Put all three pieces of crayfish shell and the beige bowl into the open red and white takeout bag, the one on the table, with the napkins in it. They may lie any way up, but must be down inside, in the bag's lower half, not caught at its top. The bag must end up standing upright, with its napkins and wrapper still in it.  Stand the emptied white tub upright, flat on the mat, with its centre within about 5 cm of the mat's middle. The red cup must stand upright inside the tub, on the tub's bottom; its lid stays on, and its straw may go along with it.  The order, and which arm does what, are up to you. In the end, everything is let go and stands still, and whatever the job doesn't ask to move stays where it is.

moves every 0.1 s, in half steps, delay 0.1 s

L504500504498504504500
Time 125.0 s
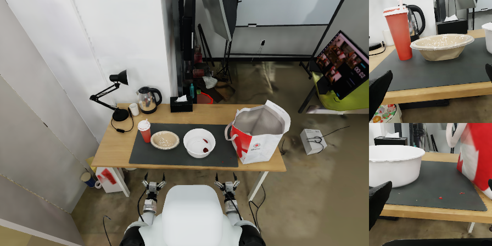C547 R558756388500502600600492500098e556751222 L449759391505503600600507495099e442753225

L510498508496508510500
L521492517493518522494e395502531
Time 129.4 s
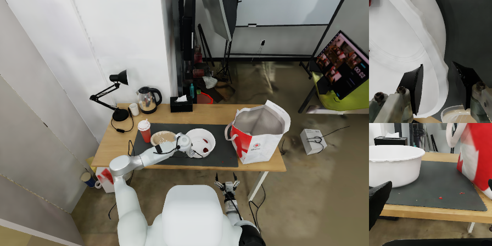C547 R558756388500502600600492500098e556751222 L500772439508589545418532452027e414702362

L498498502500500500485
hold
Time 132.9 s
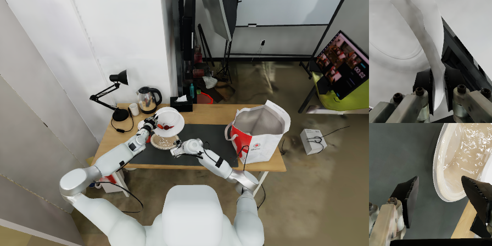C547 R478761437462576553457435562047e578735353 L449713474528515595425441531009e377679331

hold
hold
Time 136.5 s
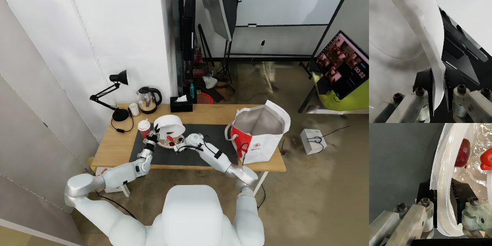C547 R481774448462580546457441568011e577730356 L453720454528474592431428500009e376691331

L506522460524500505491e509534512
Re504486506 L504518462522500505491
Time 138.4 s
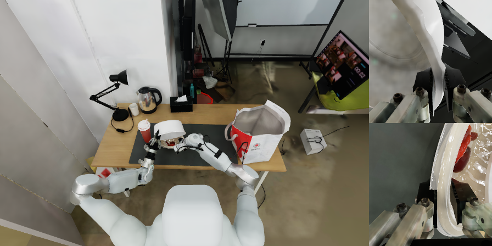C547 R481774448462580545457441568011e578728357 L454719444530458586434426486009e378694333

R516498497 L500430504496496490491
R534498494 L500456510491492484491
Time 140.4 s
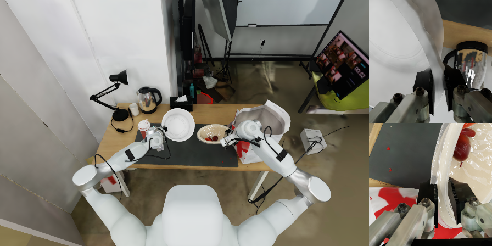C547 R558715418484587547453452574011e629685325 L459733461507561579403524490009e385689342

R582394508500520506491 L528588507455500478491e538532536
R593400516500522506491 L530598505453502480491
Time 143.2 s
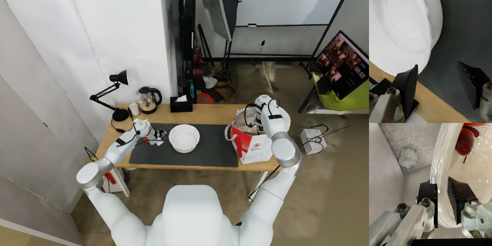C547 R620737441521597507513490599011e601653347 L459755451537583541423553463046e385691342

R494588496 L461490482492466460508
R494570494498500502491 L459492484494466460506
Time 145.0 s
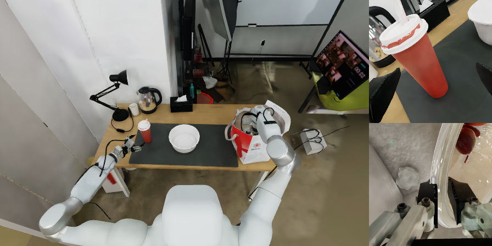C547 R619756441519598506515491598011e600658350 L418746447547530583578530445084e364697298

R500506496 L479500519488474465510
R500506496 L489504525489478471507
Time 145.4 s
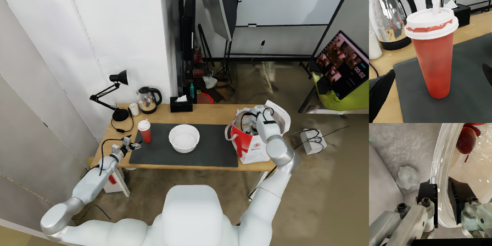C547 R619756441520598506515491598011e600658350 L414746451539527588591505459095e364699300

R498506498 L496504510498496494500e502516504
R498506498 L496500504e502512498
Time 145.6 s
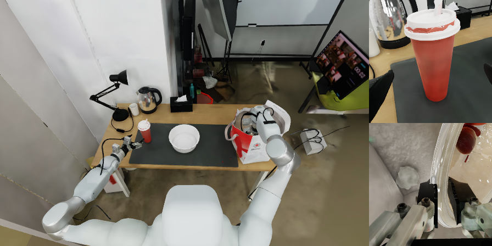C547 R619756441520598506515491598011e600658350 L414746452538526589592501460096e365700301

R498506496
R498506496
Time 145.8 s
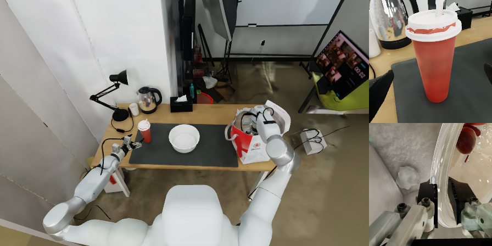C547 R619756441520598506515491598011e600658350 L414746453538526589592501460096e365701300

R498506496
R498506496
R498506496
R498506498
R498506498
R498506496
R498506496
R498506496
R498506496
R498506496498498500529 L507506518
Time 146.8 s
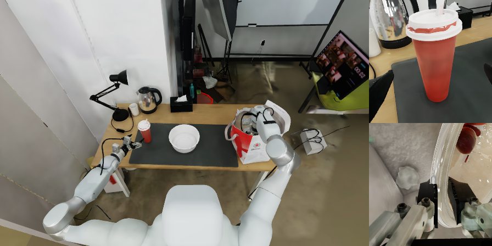C547 R619756441520598506515491598011e600658350 L414746453538526589592501461096e365701301

R498506496498498500529 L516510535
R500502500498500500522 L529516567
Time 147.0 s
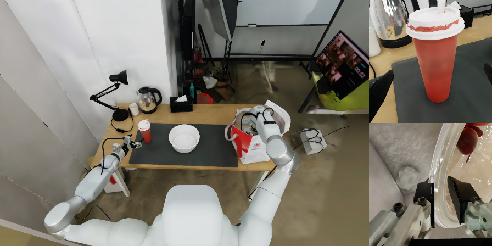C547 R619757440520598505514492599032e600658350 L416748456538527589592501460096e366704304

R500494504500500500507 L532518591
R498478504500502500500 L528516581
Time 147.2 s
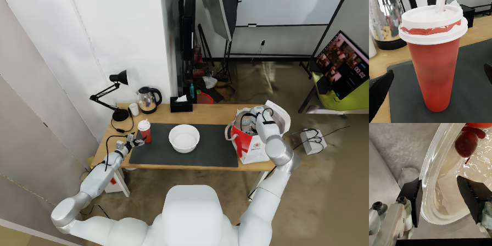C547 R619757440519598504514493599037e599658351 L419749462538527589592501460096e368707309

R496464502496504502500 L515512563
R495424514500504502500 L508510544
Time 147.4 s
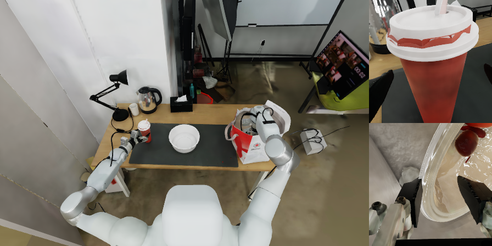C547 R618754440519598502516495599038e598657351 L422751472538526589592501461096e372711318

R497394524506502502500 L512508531
R497372528514498499500 L505506516500500500460e511516512
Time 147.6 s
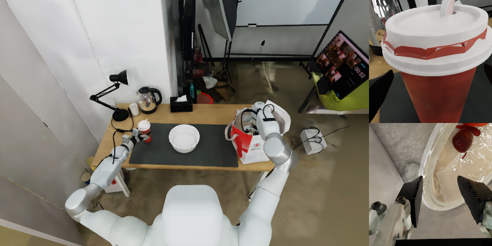C547 R618747441519598503516494598038e597655351 L423752474538526589592501461096e374712320

R497368526518498499500e491442472 L502502506500500500460e506512502
R497368516518498499500 L500500500500500498468
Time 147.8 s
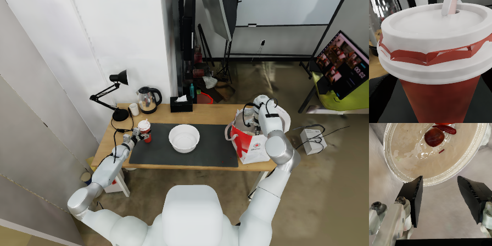C547 R618734444519598508516489598038e596650348 L423752476538526589592501461080e375713321

R498370508518498499500 L504500500500500498482
R496388502516498501500 L504500500500500500482
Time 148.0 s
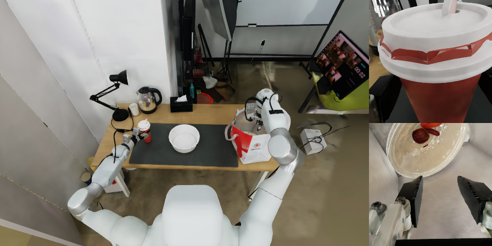C547 R617721446519597515515482597038e596644345 L423752476537526589592501461073e375714321

R500406498512500503500 L504500500500500500482
R500440498506500504500
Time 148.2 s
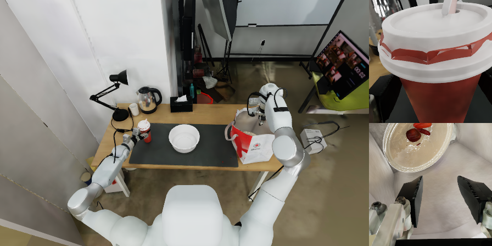C547 R617710446518596520515477596038e597640341 L423752476537526589592501461073e375714321

R500460502
R500482502
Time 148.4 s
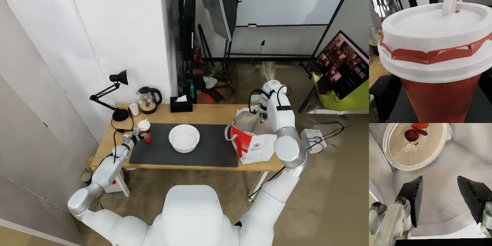C547 R617704445517596522515475596038e597638339 L423752476537526589592501461073e375714321

R500490502
R500496500e498492494
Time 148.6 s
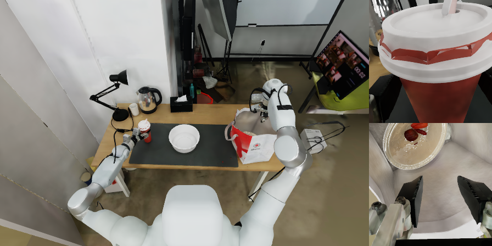C547 R617703446517596522515475596038e596638339 L423752476537526589592501461073e375714321

hold
R500496502
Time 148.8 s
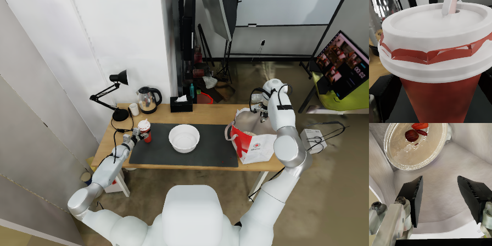C547 R617703445517596522515475596038e596638339 L423752476537526589592501461073e375714321

R498496502
hold
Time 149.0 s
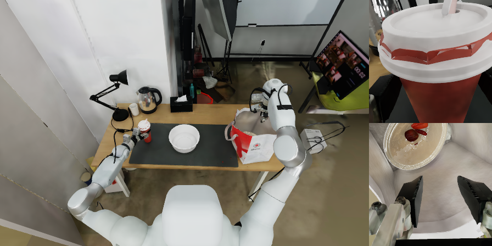C547 R617703446517596522515475596038e596638339 L423752476537526589592501461073e375714321

hold
hold
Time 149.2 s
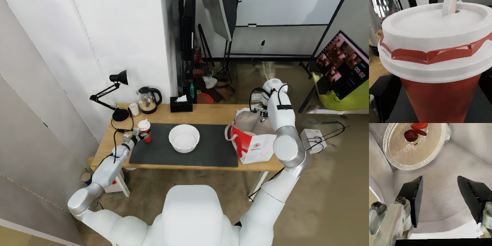C547 R617703446517596522515475596038e596638340 L423752476537526589592501461073e375714321

L500482500
L500464500
L498418502
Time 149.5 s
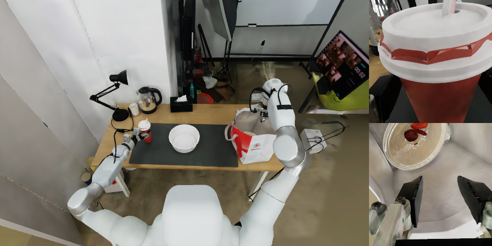C547 R617703446517596522515475596038e596637340 L424751475538527589592500461073e375713321

L496384502
L502366502
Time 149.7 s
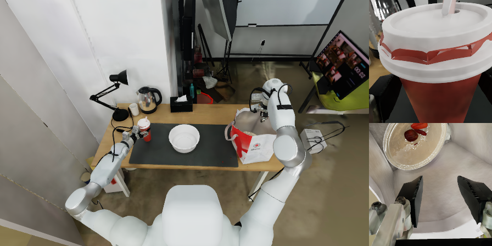C547 R617703446517596522515475596038e596637340 L423743475537528589592500461073e374711321

L510374500
L536406496e502496506
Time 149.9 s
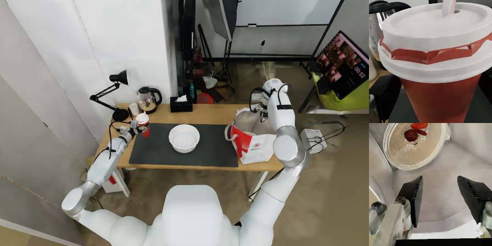C547 R617703446517596522515475596038e596637340 L424731475537527589592500461073e373708320

L558432493e506508510
L601470485
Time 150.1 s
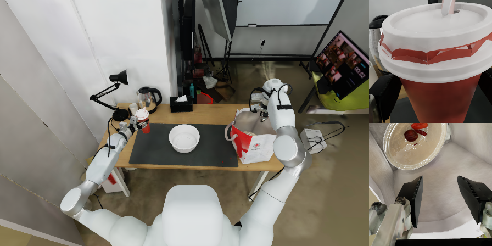C547 R617703446517596522515475596038e596637340 L427722475536526589593501462073e373707321

L625488482
L641496477
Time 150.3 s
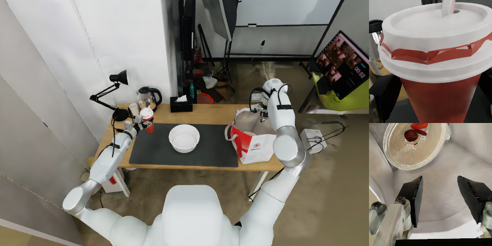C547 R617703446517596522515475596038e596637340 L441720474536526590593501462073e375709324

L639498477
L639498479
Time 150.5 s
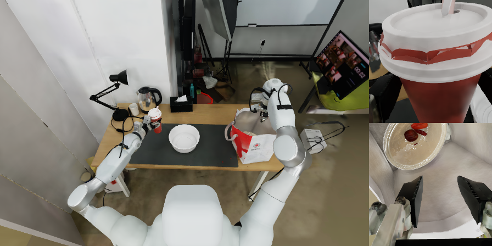C547 R617703446517596522515475596038e596637340 L451719472536526590593501462073e377711327

L639500477500504502490
L637502477
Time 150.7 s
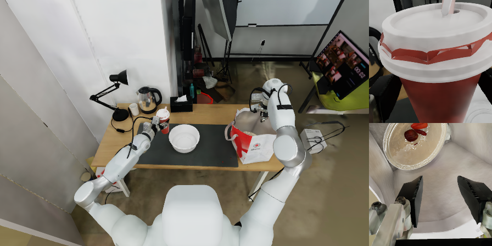C547 R617703446517596522515475596038e596637340 L469720470536527589592501462073e383714334

L635500479e565538555
L617522482e560540545
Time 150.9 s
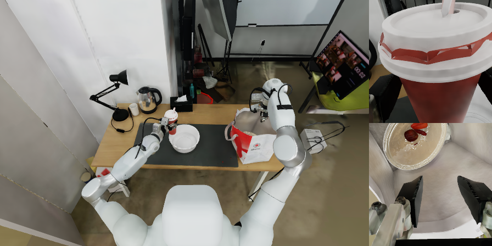C547 R617703446517596522515475596038e596637340 L479720469537526589592502462073e387717338

L595542485
L554576493
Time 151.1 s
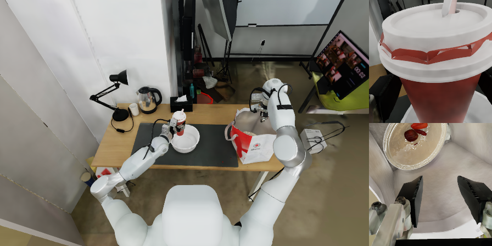C547 R617703446517596522515475596038e596637340 L491722467538526589592502461073e394721343

L530598497
L504608500
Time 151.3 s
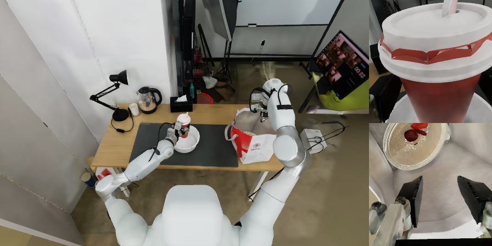C547 R617703446517596522515475596038e596637340 L496730466538525589592502461073e397724344

L502600500
L496574502
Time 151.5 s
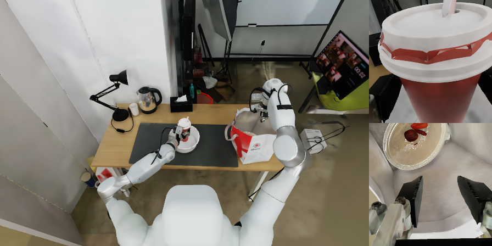C547 R617703446517596522515475596038e596637340 L497740466538526589592502461073e398728342

L496554502
L498532502e508522492
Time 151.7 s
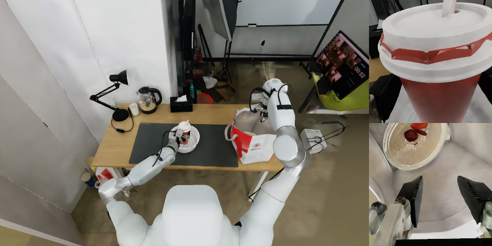C547 R617703446517596522515475596038e596637340 L497747466538526589592502461073e398730341

L498526500e508520492
L496514500
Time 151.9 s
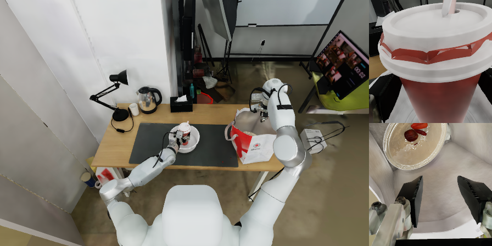C547 R617703446517596522515475596038e596637340 L497750466538526589592502461073e399732341

L496502502
L496502504
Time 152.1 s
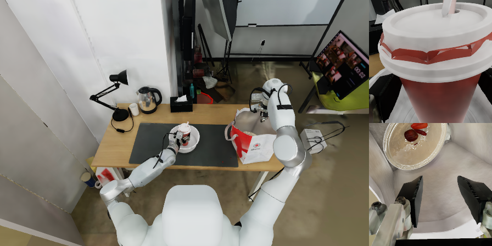C547 R617703446517596522515475596038e596637340 L497751465538526589592502461073e399732340

L496502504
hold
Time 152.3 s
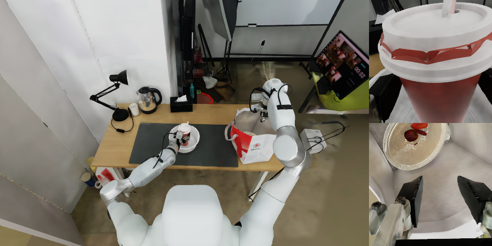C547 R617703446517596522515475596038e596637340 L497751466538526589592502461073e399732340

hold
hold
L500502500500500500525
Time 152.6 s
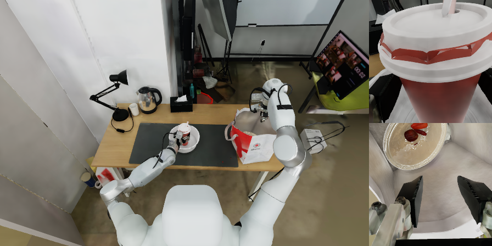C547 R617703446517596522515475596038e596637340 L497751466538526589592502461074e399732340

L500502500500500500525
L500500500500500500520
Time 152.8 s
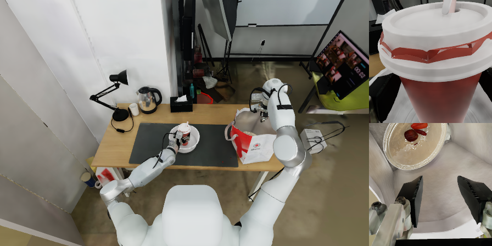C547 R617703446517596522515475596038e596637340 L497752466537526589592502461084e399733340

L502498500502500500506
hold
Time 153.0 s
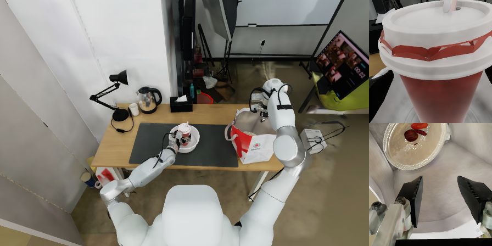C547 R617703446517596522515475596038e596637340 L497752466537526589592502461097e399733340

hold
hold
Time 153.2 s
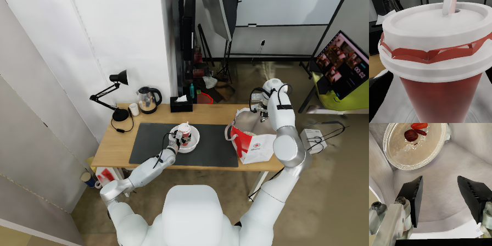C547 R617703446517596522515475596038e596637340 L497751466537526589592502461097e399733340

L493496484
L489492471
L475482439
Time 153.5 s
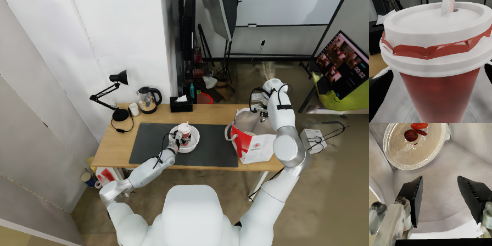C547 R617703446517596522515475596038e596637340 L496751464537526589592502461097e398732339

L466470414
L468468411
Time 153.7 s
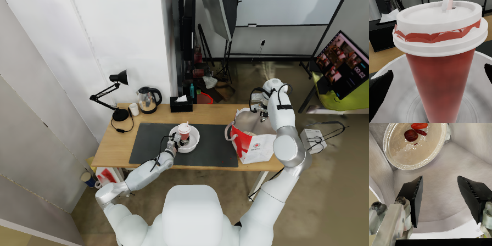C547 R617703446517596522515475596038e596637340 L492750458537526589592502462097e393732335

L478468419
L485478443e472500459
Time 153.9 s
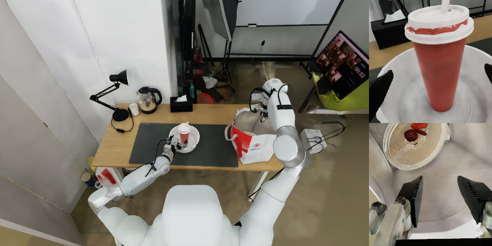C547 R617703446517596522515475596038e596637340 L489747449537526589592502461097e387730329

L490484464e485506473
L495492484
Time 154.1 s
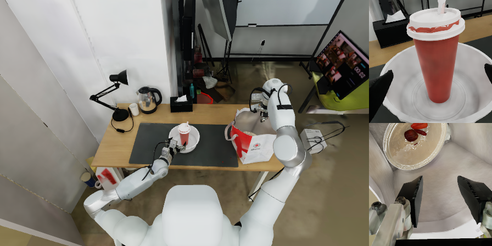C547 R617703446517596522515475596038e596637340 L488745444537526589592502461097e385730325

L496494496
L498496500
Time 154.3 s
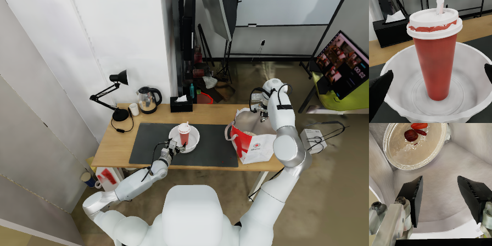C547 R617703446517596522515475596038e596637340 L487745443538526589592502461097e384730324

hold
hold
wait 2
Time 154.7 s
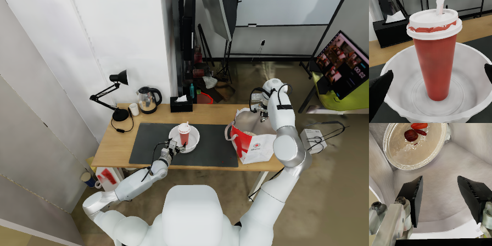C547 R617703446517596522515475596038e596637340 L487745443538526589592502461097e384730324

hold
hold
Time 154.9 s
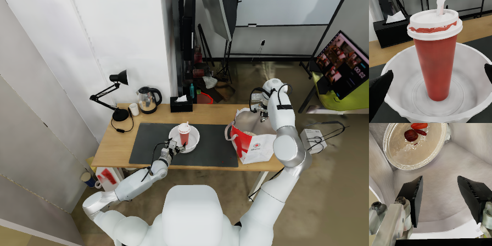C547 R617703446517596522515475596038e596637340 L487745443538526589592502461097e384730324

hold
hold
